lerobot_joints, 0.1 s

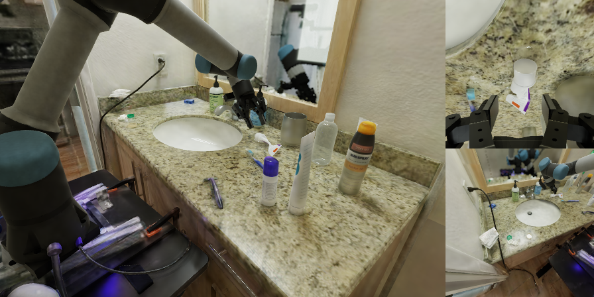R joints -198 -54 84 -113 -130 -74, 629 -225 75, -28 -58 -76, 86 -50 7, 48. Camera -158 -519 379, 78 43 -45, 49 -87 1
{"j1.pos": -197.7, "j2.pos": -54.2, "j3.pos": 83.8, "j4.pos": -113.0, "j5.pos": -129.6, "j6.pos": -73.7, "grip.pos": 56}

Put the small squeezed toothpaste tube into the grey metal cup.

{"j1.pos": -197.8, "j2.pos": -52.9, "j3.pos": 83.9, "j4.pos": -114.5, "j5.pos": -129.6, "j6.pos": -73.8, "grip.pos": 57}
